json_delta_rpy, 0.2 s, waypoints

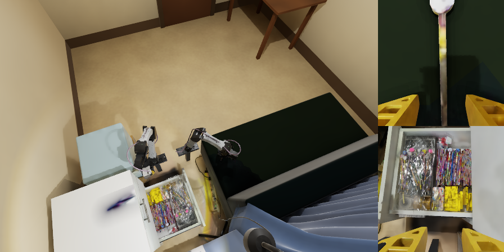R 199 -209 525, 57 1 -82, 1 -100 -1, 30. L 194 419 322, -23 18 -96, 65 76 -2, 41. Camera 609 -64 1914, -43 17 -89, 36 93 0

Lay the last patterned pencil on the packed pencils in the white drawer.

{"right": {"position": {"x": 0.1, "y": 0.1, "z": 0.0}, "rotation": {"roll": 0.0, "pitch": -0.1, "yaw": 0.0}}, "left": {"position": {"x": 3.9, "y": -5.2, "z": -13.0}, "rotation": {"roll": 0.1, "pitch": -0.4, "yaw": -0.1}, "grip": 0.44}}
